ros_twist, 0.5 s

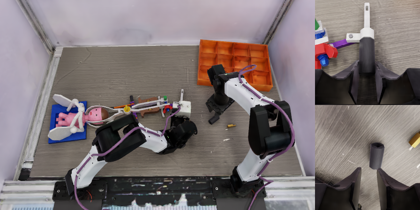R 309 -245 63, 17 -19 -97, -76 -65 0, 27. L 322 -100 23, 95 -13 -27, -14 -99 -1, 24. Camera -162 -9 962, 49 1 -87, -1 -100 -2

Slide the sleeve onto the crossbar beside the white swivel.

right_twist: {linear: {x: -0.004, y: -0.005, z: -0.003}, angular: {x: 0.01, y: 0.00, z: -0.04}}
right_gripper: {position: 0.027}
left_twist: {linear: {x: 0.000, y: 0.000, z: 0.000}, angular: {x: 0.00, y: 0.00, z: 0.00}}
left_gripper: {position: 0.020}
